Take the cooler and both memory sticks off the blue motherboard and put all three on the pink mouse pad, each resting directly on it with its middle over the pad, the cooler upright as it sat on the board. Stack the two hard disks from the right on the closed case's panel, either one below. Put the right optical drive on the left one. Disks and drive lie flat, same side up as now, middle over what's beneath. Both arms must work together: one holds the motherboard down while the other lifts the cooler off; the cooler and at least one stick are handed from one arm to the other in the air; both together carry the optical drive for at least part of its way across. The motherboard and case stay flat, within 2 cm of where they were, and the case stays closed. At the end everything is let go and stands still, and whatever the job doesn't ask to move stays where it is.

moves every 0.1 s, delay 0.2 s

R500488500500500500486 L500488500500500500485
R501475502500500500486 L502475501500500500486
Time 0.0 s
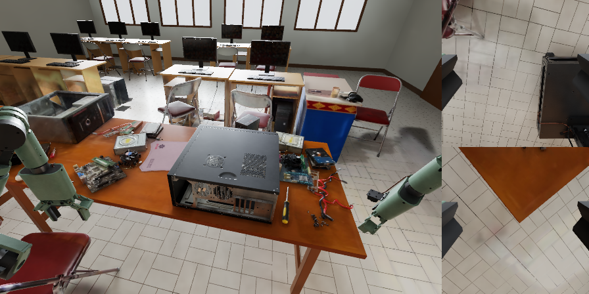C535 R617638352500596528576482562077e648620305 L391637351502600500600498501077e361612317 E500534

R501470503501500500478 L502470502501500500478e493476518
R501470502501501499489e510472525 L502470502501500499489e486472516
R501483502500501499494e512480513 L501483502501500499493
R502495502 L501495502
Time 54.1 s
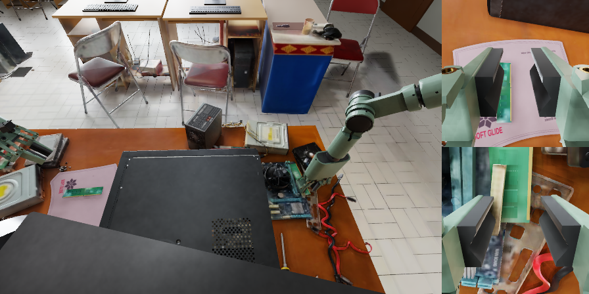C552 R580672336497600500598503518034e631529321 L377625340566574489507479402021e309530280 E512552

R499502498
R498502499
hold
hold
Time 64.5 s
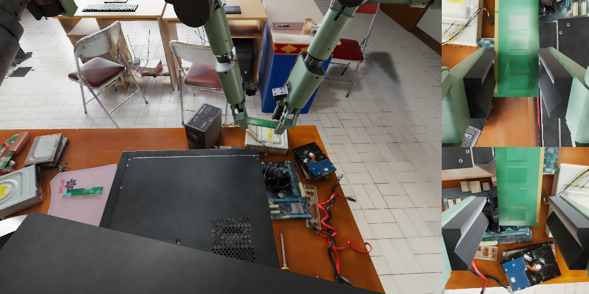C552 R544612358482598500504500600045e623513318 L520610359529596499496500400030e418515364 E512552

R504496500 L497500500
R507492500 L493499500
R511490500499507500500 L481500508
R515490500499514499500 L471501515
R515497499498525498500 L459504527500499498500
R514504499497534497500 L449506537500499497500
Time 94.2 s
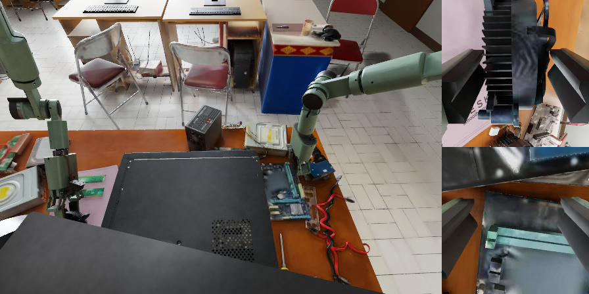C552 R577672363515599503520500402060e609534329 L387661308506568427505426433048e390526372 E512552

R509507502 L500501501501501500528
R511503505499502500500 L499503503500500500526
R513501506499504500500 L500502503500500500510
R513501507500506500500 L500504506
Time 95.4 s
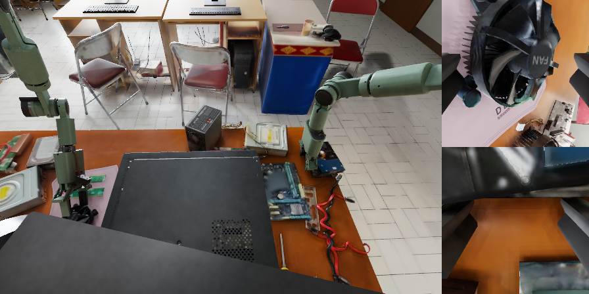C552 R591676372515599500501500400060e616541329 L387667317505568427504427432074e392531373 E512552

R513501509500506500500 L499488514
R508501504500504500500 L500492509
R502500500 L500498503
hold
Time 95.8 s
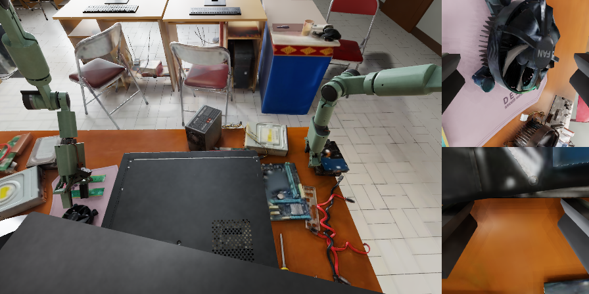C552 R595676376515599499494500400060e618543329 L387664322506568427504427432074e392529372 E512552

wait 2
R497500500 L500472500
R494498500 L500445500
R495485500 L501437502
R496472500 L501437503
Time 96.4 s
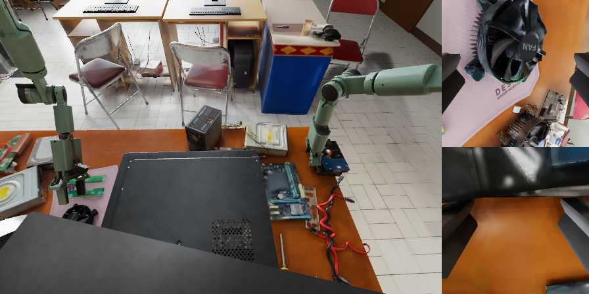C552 R595676375515599499493500400060e618541329 L386652322505568427504427432074e393519370 E512552

R498464501 L506441505
R500460501501499501500 L511444508502499500500e516449477
R506470496507496503500 L528458519505498499490e523458478
R511481492512494504500 L544471530507498499490
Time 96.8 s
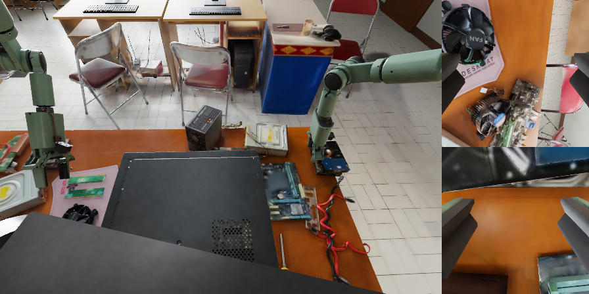C552 R594662375515599499494500400060e621531328 L388627323506569428505427431074e397497362 E512552

R515488489516491506500 L550476534508497499483
R518493486518489507500 L554478535508497498490
R519493486518489507500 L557485533508497498492
R518495484517489506500 L558491531509497498500
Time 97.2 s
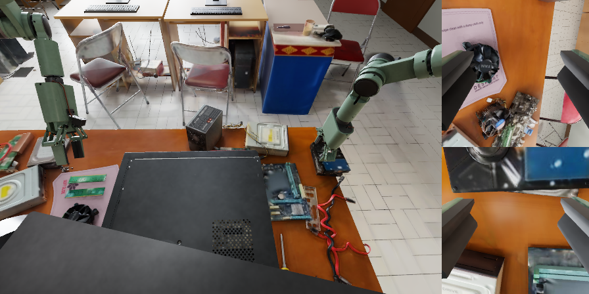C552 R600657370506597523504522403060e637519321 L409615336510576436507435424055e408484354 E512552

R517495483517488506500 L560496530509497498500
R520493487520489507500e623578436 L561499529508497498500
R527493487520491507500e595566428 L561501527508497499500
R526495485518492507500 L562501525509498499500
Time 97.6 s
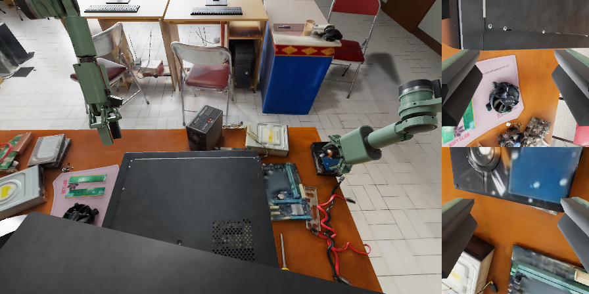C552 R604655364492590543515544412060e661523308 L432613348515582445509444418053e418480350 E512552

R522498483517491507500 L563500522509498498500
R522498481517490506500 L565500520508497498500
R526502476514490506500 L565500518508497498500
R531508469512490506500 L566501517509497498500
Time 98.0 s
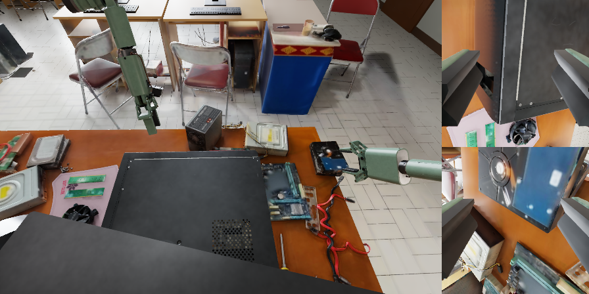C552 R614652358473570567521572434060e692545274 L463613360520589458513455411053e434480345 E512552

R532511465510489506500 L566501513509497499500
R536514460510488506500e513529413 L567500509509497499500
R539515454511486506500e506534409 L566501507509497498500
R543515448512484507500e498536412 L566501506509497498500
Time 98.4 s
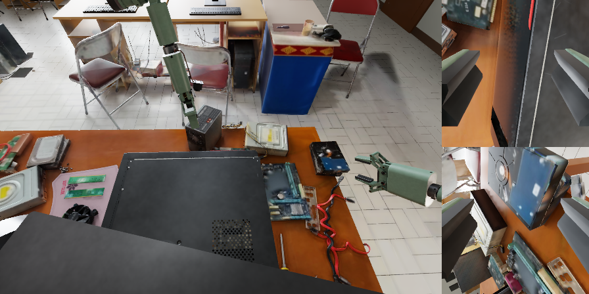C552 R623652350458555572521583448060e700557245 L492613366524593472517467407053e449481338 E512552

R546517442513484507500e492534423 L567500502509497498500
R541518444511487507500e488530447 L567500498510497498500
R523517459508491507500 L565505494510497499500
R513518464508491506500 L564509492510497499500
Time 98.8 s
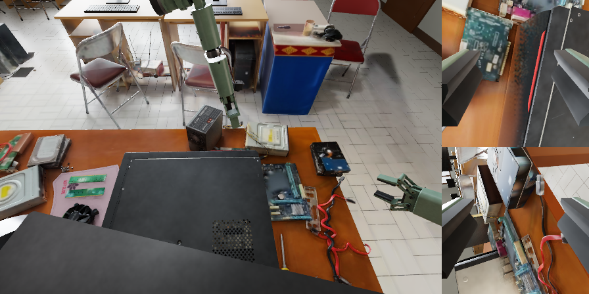C552 R639659330439538569521592468060e699571221 L521613368528595486521480404053e464485327 E512552

R511519464508492506506 L558520489509497498500e528519480
R510520464508492506506e483536500 L553529486509497498500e525523485
R509520465508491506507e482537510 L551533484509497499500
R509519467508491506505 L551534483508498499500
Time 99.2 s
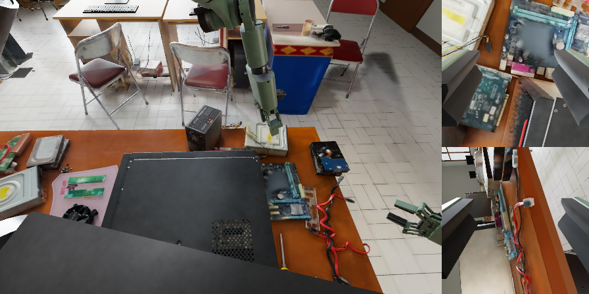C552 R643665317428525565517597481062e692584214 L545618365531595500527492404053e477491317 E512552

R505511483504496503500 L528520490504499499500e515520491
R499501498 L506506496e500503503
hold
hold
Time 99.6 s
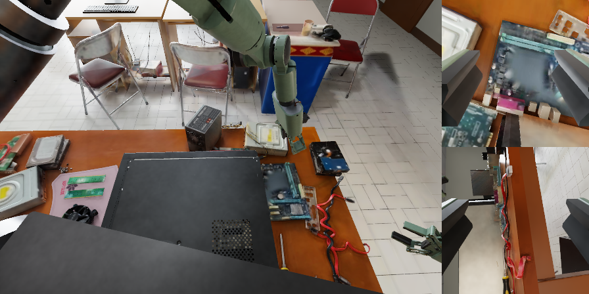C552 R646672306421516559513599490066e686596218 L560629359532594509530499405053e486502311 E512552

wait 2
B503498506
B506496512
B508494516
B511493519
B512493521
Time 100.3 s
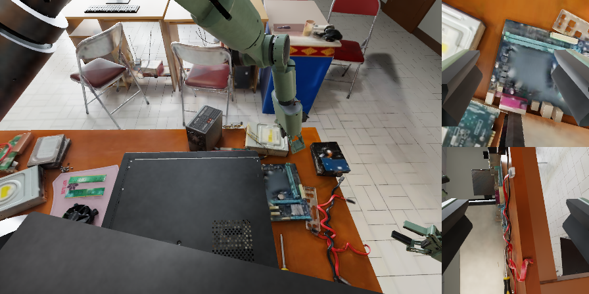C552 R646672308421516559513599490066e687596220 L559629360532594509530499405053e486501311 E512552

B512493521
B512493521
B512492522
B512492522
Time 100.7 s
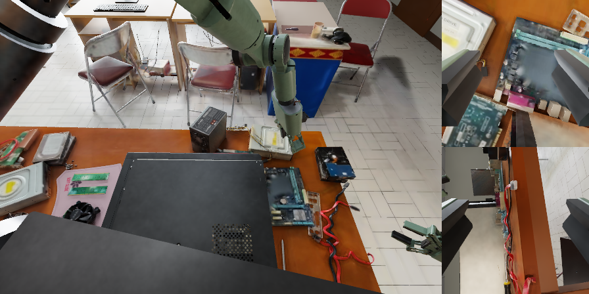C552 R644675306420516557513599491066e687599218 L557632357532594510532499405053e484504307 E512552

B512492522
B512493522
B512493522
B512493522
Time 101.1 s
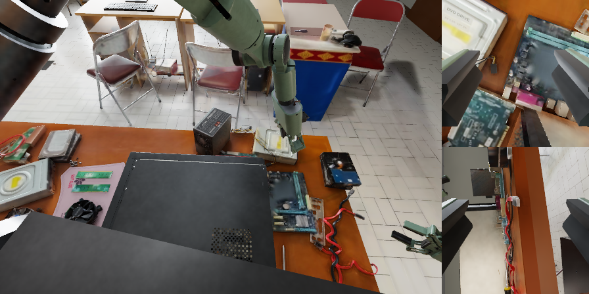C553 R644675306420516557513599491066e686600219 L556633357532594510532499405053e483505307 E512552

B512492521
B512492521
B512492521
B512492521
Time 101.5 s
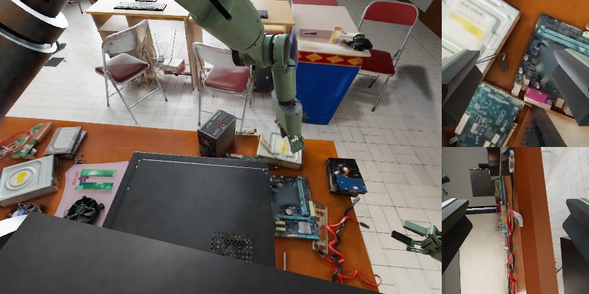C552 R644673310421516559513599491066e685598222 L557630362532594509531499405053e483503313 E512552

B512493522
B512493522
B512493522
B512492522
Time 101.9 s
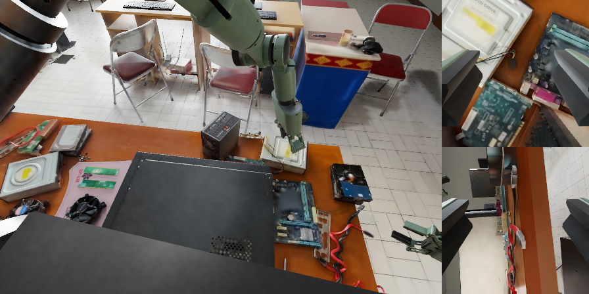C552 R645675303421516559513599490066e686599215 L558632355532594509530499405053e485504307 E512552

B512492522
B512492522
B512492522
B512492522
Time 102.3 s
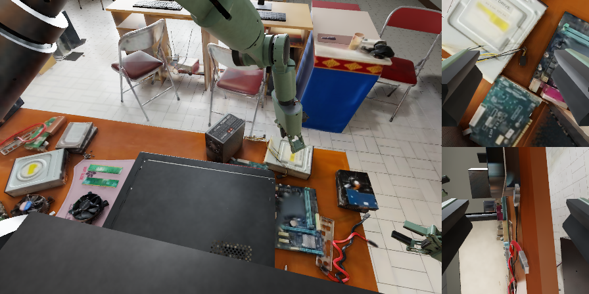C553 R647674304420516558513599491066e689599216 L560632356532594509531499405053e487504307 E512552

B512492521
B512493521
B511493522
B511493522
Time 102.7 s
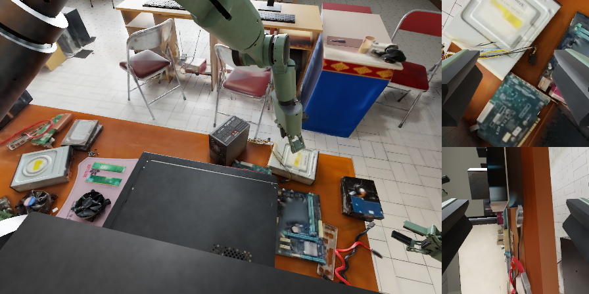C552 R643675304420516558513599491066e685599217 L556632356532594510531499405053e483504306 E512552

B511492522
B512492522
B512492521
B509494516
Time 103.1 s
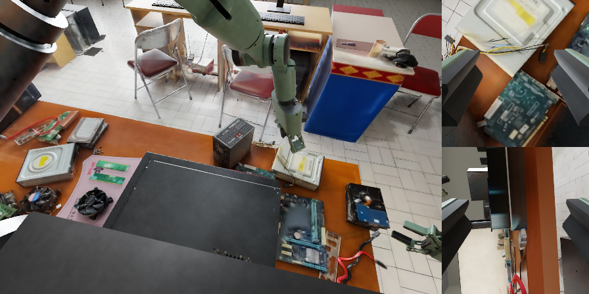C552 R643674306420516558513599491066e684598218 L555631357532594510531499405053e482503308 E512552

B506496510
B504498506
hold
hold
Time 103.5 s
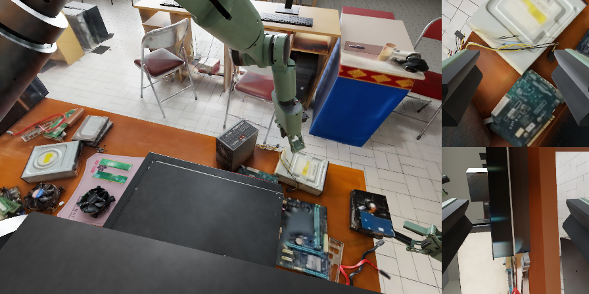C552 R642675308420516558513599491066e683599219 L555632360532594509531499405053e482504311 E512552

hold
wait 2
R491500504503501503500
R482500508505501506500
R481500510505501507500
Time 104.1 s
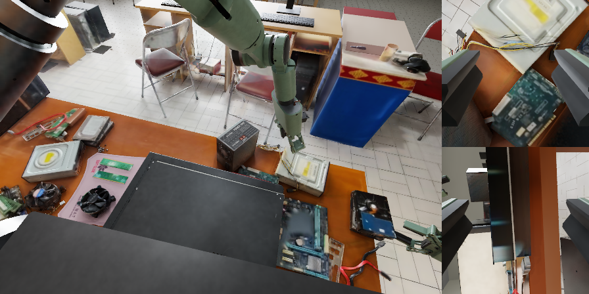C552 R642675308421514560512599492066e682602220 L556632360532594509530499405053e482504311 E512552

R483499510504501506500
R485499510503501504500e492511509
R487499510503500503500
R492499507502500503500
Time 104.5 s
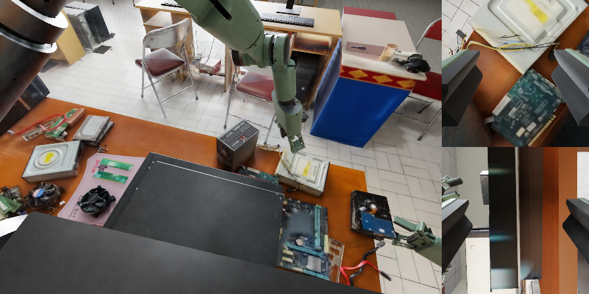C552 R634675312421503561503600498066e676609222 L556632360532594509530499405053e482504311 E512552

R495499504
R497500501500500501460
R499500500500500500460
R499500500500500500460
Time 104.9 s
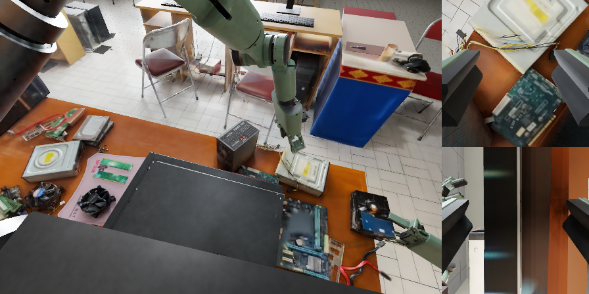C552 R632674315421500562500600500057e675611224 L556632360532594509530499405053e482504311 E512552

R500500500500500500461
R500500500500500500461
R500500499500500500461
hold
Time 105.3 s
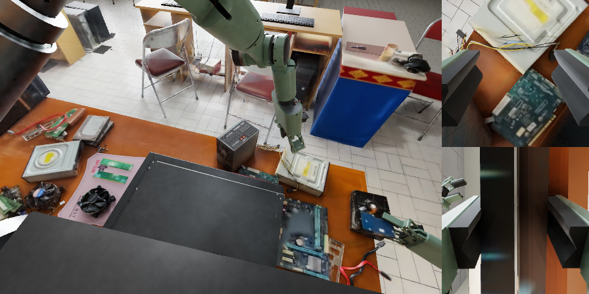C552 R632675315421500562500600500040e675611224 L556632360532594509530499405053e482504311 E512552

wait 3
R500497500
R501493500
R502492500
R501492500
R501494501
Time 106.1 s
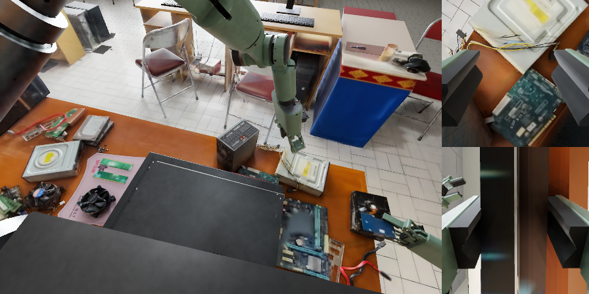C552 R632674314421502561501600499040e676610223 L556632360532594509530499405053e482504311 E512552

R501497500
R500498500
R500498500
R500498501
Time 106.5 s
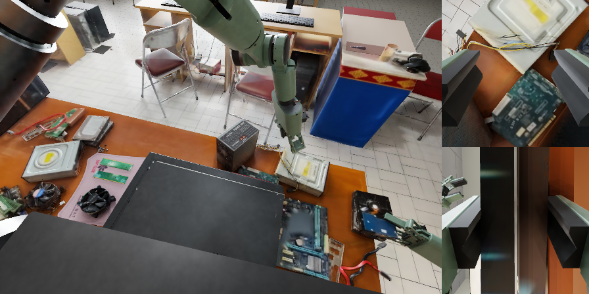C552 R632673314421502562501600499040e677608222 L556632360532594509530499405053e482504311 E512552

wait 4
R495481501
R491463501
R491458499
R491460499e526456494
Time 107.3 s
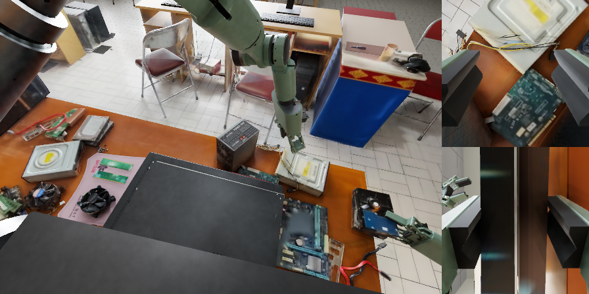C552 R630664315421500562501600500040e681602219 L556632360532594509530499405053e482504311 E512552

R490460500e526454502
R490459501
R482465496499497500490
R475471492499494500490
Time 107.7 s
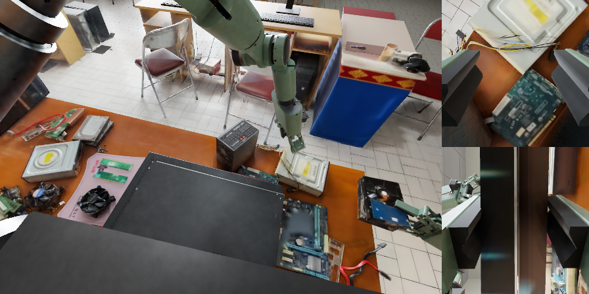C552 R625646315421501562501600500040e690585217 L556632360532594509530499405053e482504311 E512552

R465479488500491500490
R458484485500489500490
R455485484500489499490e507484521
R455484484500489499490e507485523
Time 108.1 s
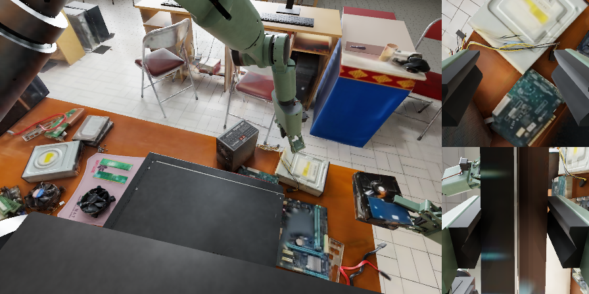C552 R610636310414501551500600499040e695574221 L556632360532594509530499405053e482504311 E512552

R455483485500488500490
R455484485501488500490
R455484485501489500490
R455484484500489500490e501499521
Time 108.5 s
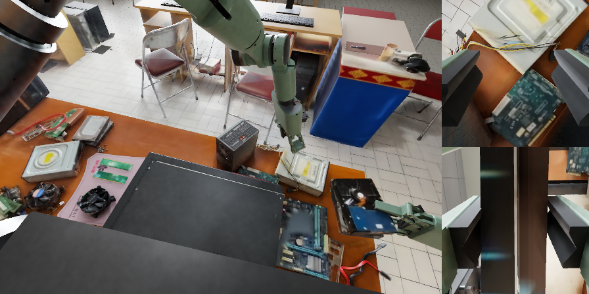C552 R591629304407501536501600499040e697571229 L556632360532594509530499405053e482504311 E512552

R456485485501489500490e500500524
R456484486501489500490
R458490491500492500490
R461496496501495500490
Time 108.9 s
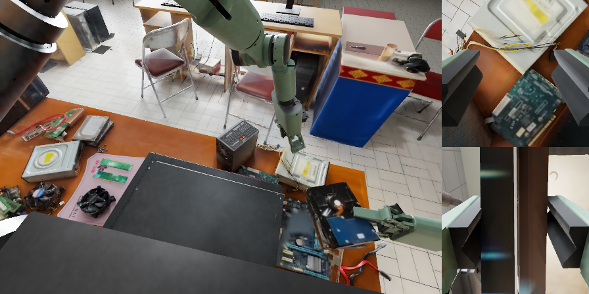C552 R571623297402501520501600499040e696574236 L555632360532594509530499405053e482504311 E512552

R464501502e492519519
R466503505e491518522
R466505506
R465505506
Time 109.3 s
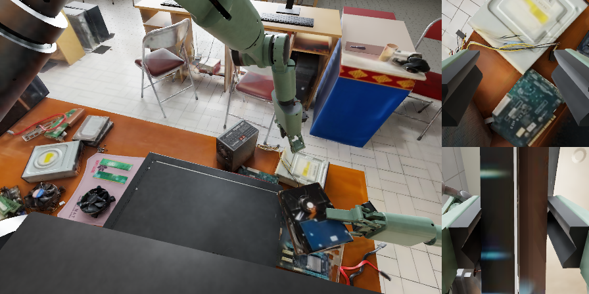C552 R556623297401501516501600499040e692582243 L555632360532594509530499405053e482504311 E512552

R465504505
R466504505e486515528
R480502503e493504522
R495500501
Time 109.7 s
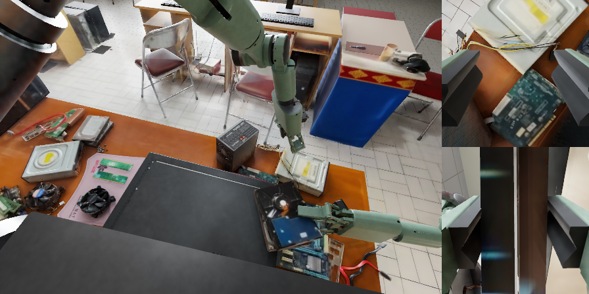C552 R541625299401501516501600500040e687591250 L556632360532594509530499405053e482504311 E512552

hold
hold
hold
R502502500
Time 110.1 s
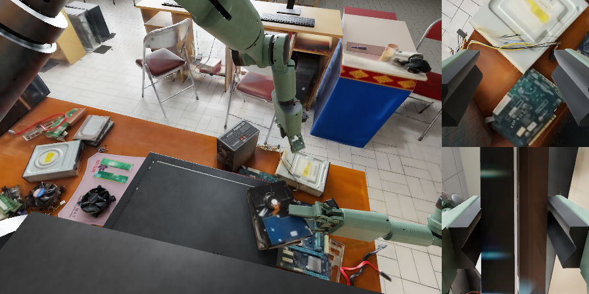C552 R540625300401501516501600499040e686592254 L555632360532594509530499405053e482504311 E512552

R505504499
R504507499
R502508500
R500507500e499498506
R500506499e499497507
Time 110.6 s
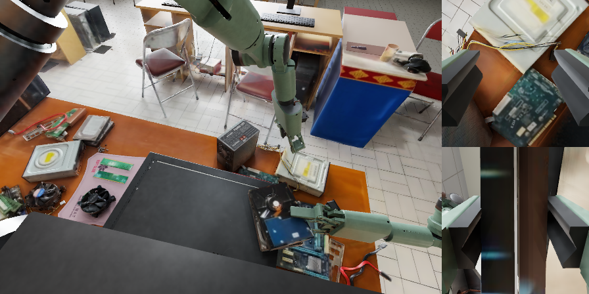C552 R541628299401501516501600499040e686592253 L555632360532594509530499405053e482504311 E512552

R500503500
hold
hold
hold
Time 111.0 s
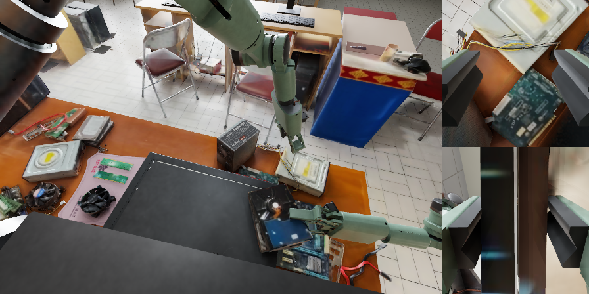C552 R541630299401500516500600500040e686592255 L555632360532594509530499405053e482504311 E512552

R500501500500500499517
R500501500500500499517
R500500500500500500516
R500501500500500500508
hold
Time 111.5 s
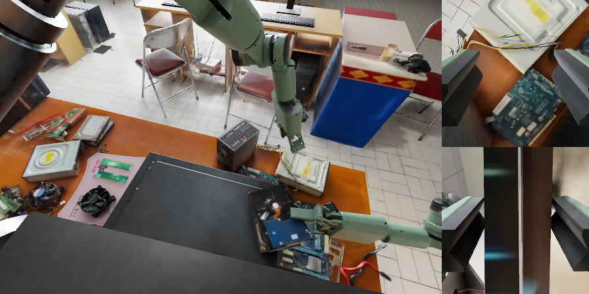C552 R541629299401500515500600500054e686592255 L555632360532594509530499405053e482504311 E512552

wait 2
R501500500
R503500500
R512500498
R521500497
R527500496e512477497
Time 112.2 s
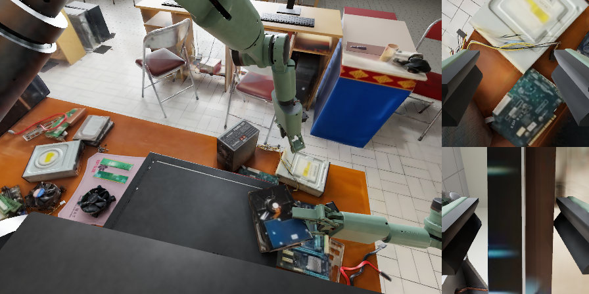C552 R543628298401500515500600500055e687589254 L555632360532594509530499405053e482504311 E512552

R530500495e512473499
R518500498
R504500500
hold
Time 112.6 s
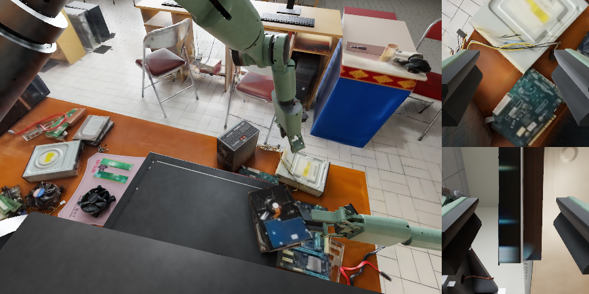C552 R553629298401500515500600500055e690583253 L555632360532594509530499405053e482504311 E512552

hold
hold
R500500498500500500460
R500500497500500500460
R499500497500500500464
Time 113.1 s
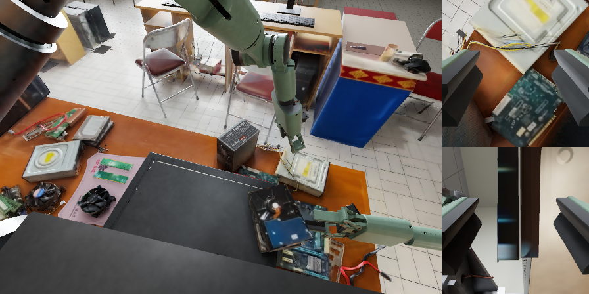C552 R553629297401500515500600500045e691582252 L555632360532594509530499405053e482504311 E512552

R499500497500500500484
R495500498
R492500499500500500505
R487500500e496503511
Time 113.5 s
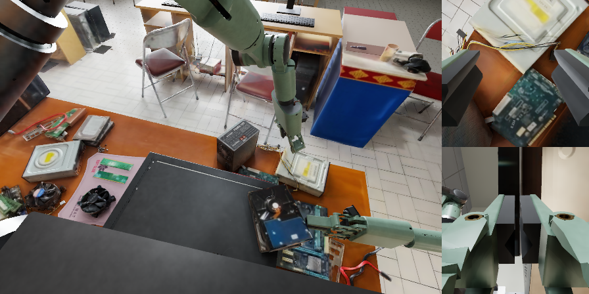C552 R552629296401500515500600500005e690583253 L555632360532594509530499405053e482504311 E512552

R483500502e494505515
R482499504
R482499504
R481499503
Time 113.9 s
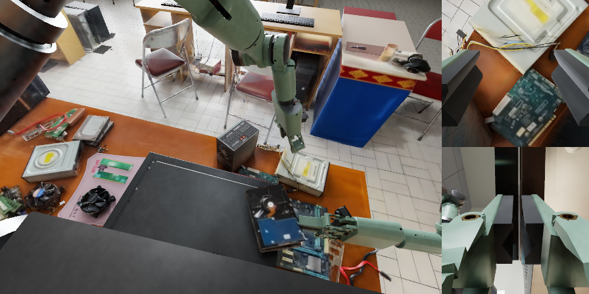C552 R546629297401500515500600500006e688586256 L555632360532594509530499405053e482504311 E512552

R482499503
R482499503
R482499503e491506517
R489499501e495501513
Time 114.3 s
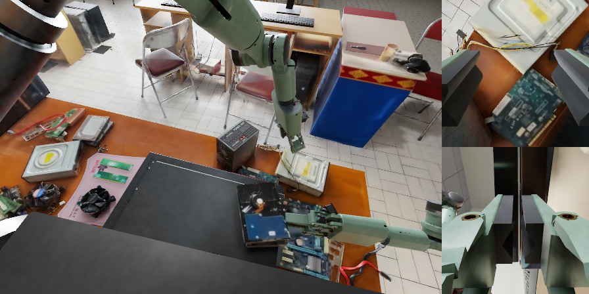C552 R539629298401500515500600500006e685589260 L555632360532594509530499405053e482504311 E512552

R497499501
hold
hold
hold
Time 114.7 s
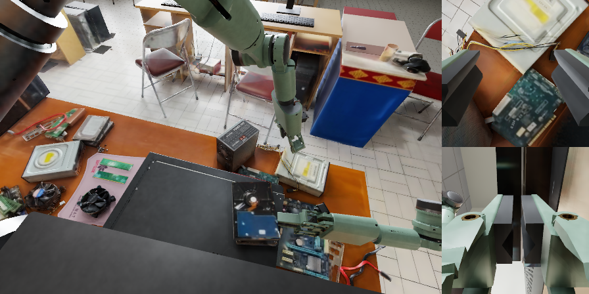C552 R535628298401500515500600500006e684590263 L555632360532594509530499405053e482504311 E512552

R513497500501500499500
R525494500501500497500 L501500499500501500500
R535490510504499487500 L501500498
R542487521508499479500 L501500498500501500500e492497513
R543488531513496475500 L501500498e491497516
